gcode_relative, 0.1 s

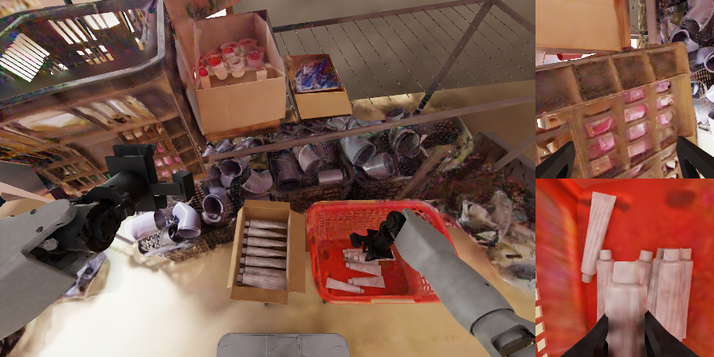R 421 -296 469, -23 24 -94, 97 1 -23, 24. L 457 281 986, 82 -7 -56, -57 -4 -82, 78. Base. Head 0 58. Camera 163 60 1421, 52 0 -85, 0 -100 0

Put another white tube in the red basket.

T1 G91 G1 X0.2 Y-0.6 Z-23.0 A-0.1 B0.1 C-0.1 S10.4
